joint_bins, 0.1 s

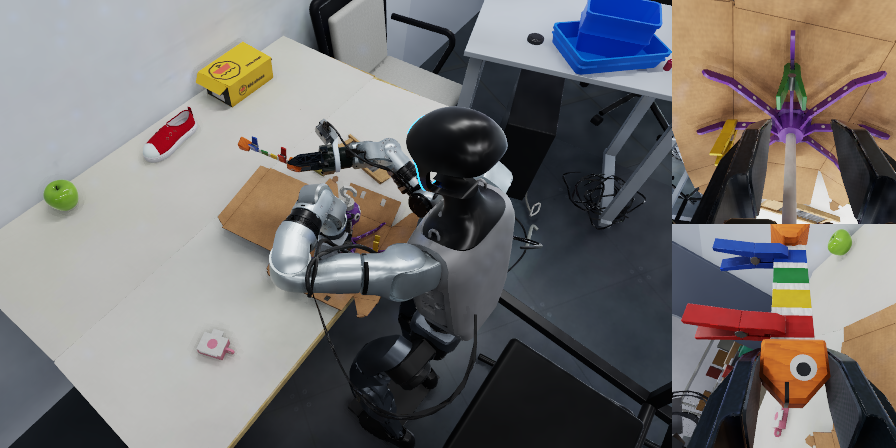R joints -46 -2 -15 -1 78 60 -13, 386 11 193, 67 74 -1, 36 -34 -87, 34. L joints -95 62 -71 -24 57 -77 -24, 204 82 101, 6 -16 -99, 91 41 -1, 38. Camera -145 516 958, 37 -46 -81, -78 -63 0

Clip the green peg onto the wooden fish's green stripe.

128 128 128 128 128 128 128 62 122 130 120 126 129 134 131 122
